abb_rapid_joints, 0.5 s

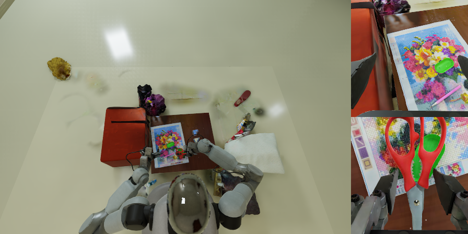R joints -19 49 -38 94 11 -41 -45, 410 -52 50, 6 42 -91, 99 -15 -1, 42. L joints 82 -40 -19 -137 -59 32 -39, 413 209 244, 80 -12 -59, -16 -99 0, 92. Camera 67 44 1445, 44 -1 -90, -1 -100 1
T_ROB_R: MoveAbsJ [-19.4,49.1,-38.2,93.7,10.8,-41.3,-44.7], vmax, fine, tool0;
T_ROB_R: g_MoveTo 41.7;
T_ROB_L: MoveAbsJ [82.5,-39.6,-18.6,-137.3,-59.0,32.0,-38.8], vmax, fine, tool0;
T_ROB_L: g_MoveTo 92.2;

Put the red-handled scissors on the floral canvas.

T_ROB_R: MoveAbsJ [-13.3,58.3,-44.5,87.5,10.9,-41.6,-45.1], vmax, fine, tool0;
T_ROB_R: g_MoveTo 0.0;
